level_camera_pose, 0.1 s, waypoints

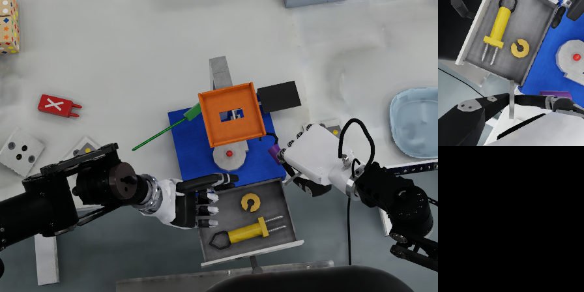R 127 1049 256, -31 94 -15, -60 -7 79, 4, tips -15 131 189, -17 164 199, -26 128 150, -48 134 144, -69 139 137. L 23 1057 252, 85 12 51, -11 99 -4, 38, tips 57 126 193, 60 186 202, 60 135 146, 80 139 136, 101 145 128. Camera 1181, 0 96 29, 100 0 0
R532762314469594485440493579004t500500500i500500500m500500500r500500500l500500500 L506764313585512551489599496038t500500500i500500500m500500500r500500500l500500500

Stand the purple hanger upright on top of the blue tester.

R528762309472595484433492574000 L506764313585512551488599496036
